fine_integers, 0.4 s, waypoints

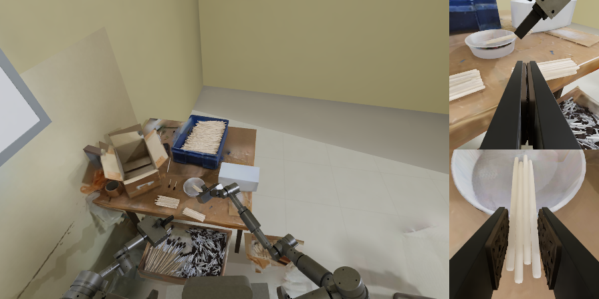R 651 97 57, 52 43 -74, 64 -77 0, 21. L 461 261 96, 71 -66 -26, -68 -73 0, 0. Camera -118 -5 1234, 70 -3 -71, -3 -100 2
65140,9685,5656,-25662,-9205,-9838,2096,46068,26071,9590,20427,-8048,15656,0

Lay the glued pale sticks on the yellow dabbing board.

63821,7770,8590,-24956,-8644,-11257,1638,46071,26076,9571,20532,-7914,15653,0
